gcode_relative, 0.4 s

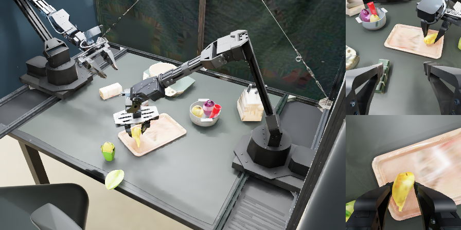R -129 -23 34, 17 20 -97, 75 -66 0, 35. L -15 169 174, -5 -85 -53, -100 8 -3, 55. Camera -810 -574 803, 68 40 -62, 51 -86 0

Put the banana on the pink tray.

T1 G91 G1 X0.0 Y0.6 Z-2.9 A0.0 B0.0 C0.0 S0.0
